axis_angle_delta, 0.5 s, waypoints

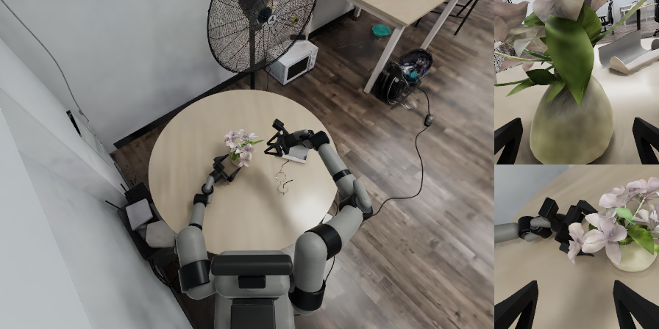R 537 -74 242, 1 86 -51, 91 -22 -36, 61. L 566 95 66, 67 -74 2, -72 -66 -21, 89. Camera -82 -3 1201, 49 2 -87, 0 -100 -2

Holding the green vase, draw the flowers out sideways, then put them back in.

right position: -0.1 0.2 0.5; rotation: 0.78 0.28 0.56 1.0; gripper: 6.3
left position: -2.7 2.5 0.4; rotation: -0.80 -0.59 -0.01 0.7; gripper: 9.0
